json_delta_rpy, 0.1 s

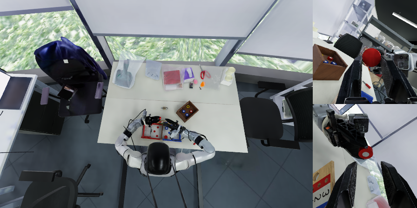R 261 -43 189, 45 89 9, 46 -32 83, 33. L 278 6 185, 16 -92 35, -84 6 54, 25. Camera 70 26 1122, 32 0 -95, 5 -100 1

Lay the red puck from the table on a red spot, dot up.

{"right": {"position": {"x": 1.1, "y": -1.5, "z": 1.0}, "rotation": {"roll": 0.3, "pitch": 0.2, "yaw": -0.3}, "grip": 0.39}, "left": {"position": {"x": 0.1, "y": 0.2, "z": -0.5}, "grip": 0.00}}
